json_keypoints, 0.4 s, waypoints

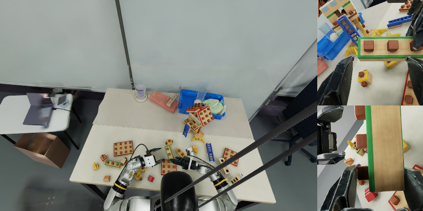R 265 -23 125, 33 92 -22, 56 -38 -74, 43. L 275 44 169, 47 -87 -14, -80 -35 -49, 53. Camera -103 78 1016, 66 -1 -75, 2 -100 3
{"right": {"points": [225.1, -133.2, 150.4, 247.1, -11.0, 147.8, 282.9, -34.9, 101.2]}, "left": {"points": [218.8, 148.9, 185.2, 246.4, 31.6, 150.8, 304.3, 57.2, 186.3]}}

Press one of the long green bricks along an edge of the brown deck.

{"right": {"points": [225.1, -133.2, 150.7, 259.4, -19.3, 132.1, 270.7, -26.8, 117.4]}, "left": {"points": [233.9, 117.8, 175.8, 260.1, -0.2, 141.9, 319.3, 25.8, 177.2]}}
